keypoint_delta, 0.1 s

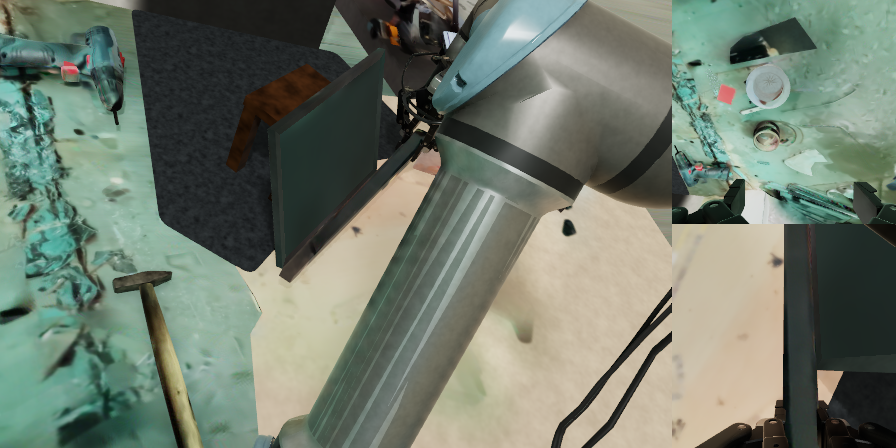R 370 645 765, -10 98 -14, -83 0 56, 26. L -436 286 270, -10 87 48, -97 3 -26, 88. Camera 708, 26 73 63, 94 -34 0

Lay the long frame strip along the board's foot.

R500503500479499514521500486
